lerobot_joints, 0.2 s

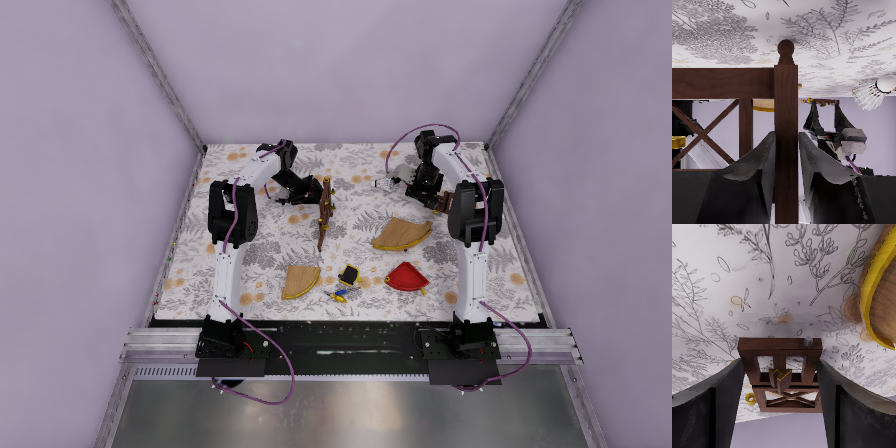R joints 6 137 120 -70 3 -63, 463 -296 43, 6 -5 -100, 93 -35 7, 59. L joints -13 139 118 -68 40 -92, 431 65 80, -13 -63 -77, 98 -21 0, 18. Camera -121 10 858, 51 2 -86, 1 -100 -2
{"right_j1.pos": 6.2, "right_j2.pos": 137.3, "right_j3.pos": 119.6, "right_j4.pos": -69.6, "right_j5.pos": 3.3, "right_j6.pos": -63.2, "right_grip.pos": 70, "left_j1.pos": -13.4, "left_j2.pos": 139.3, "left_j3.pos": 118.3, "left_j4.pos": -68.1, "left_j5.pos": 39.7, "left_j6.pos": -91.6, "left_grip.pos": 22}

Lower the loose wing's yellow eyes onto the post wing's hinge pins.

{"right_j1.pos": 10.8, "right_j2.pos": 123.9, "right_j3.pos": 111.2, "right_j4.pos": -57.7, "right_j5.pos": 5.5, "right_j6.pos": -52.3, "right_grip.pos": 21, "left_j1.pos": -13.4, "left_j2.pos": 139.3, "left_j3.pos": 118.3, "left_j4.pos": -68.1, "left_j5.pos": 39.7, "left_j6.pos": -91.6, "left_grip.pos": 0}
